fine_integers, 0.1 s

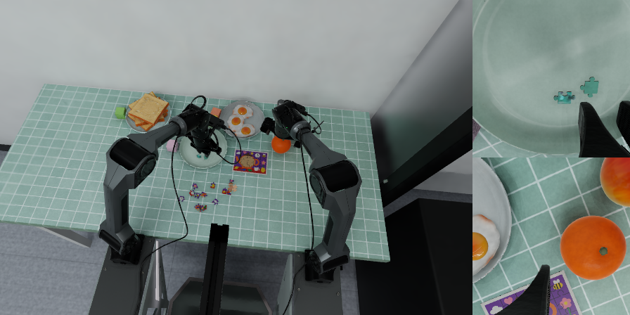R 404 -168 101, 23 -10 -97, -40 -92 0, 99. L 344 108 53, 0 0 -100, -45 -89 0, 23. Camera -153 -37 979, 46 3 -89, 9 -100 2
40360,-16771,10090,30023,-6208,3827,9892,34419,10764,5256,30538,-7222,-14,2305

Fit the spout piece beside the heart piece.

40381,-16773,10071,30020,-6200,3843,9980,34425,10778,5772,30585,-7179,59,2382
